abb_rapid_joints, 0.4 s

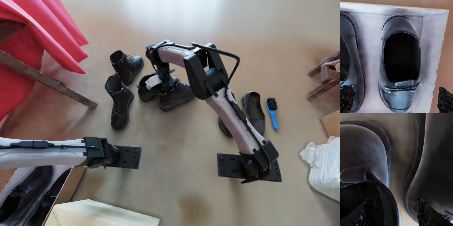R joints 42 157 132 -64 1 -83, 385 89 90, 2 0 -100, 83 56 1, 45. L joints 119 119 84 -44 -2 -54, -211 623 179, -11 15 -98, 14 98 13, 82. Camera -78 -1 719, 44 8 -89, 9 -100 -4
T_ROB_R: MoveAbsJ [41.7,156.8,132.0,-64.2,0.7,-82.9], vmax, fine, tool0;
T_ROB_R: g_MoveTo 45.3;
T_ROB_L: MoveAbsJ [118.9,118.8,83.9,-44.0,-1.8,-54.0], vmax, fine, tool0;
T_ROB_L: g_MoveTo 81.6;

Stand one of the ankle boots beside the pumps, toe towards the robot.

T_ROB_R: MoveAbsJ [41.4,157.2,131.6,-64.3,0.4,-83.6], vmax, fine, tool0;
T_ROB_R: g_MoveTo 0.2;
T_ROB_L: MoveAbsJ [118.8,118.7,84.5,-44.6,-1.8,-55.0], vmax, fine, tool0;
T_ROB_L: g_MoveTo 81.1;
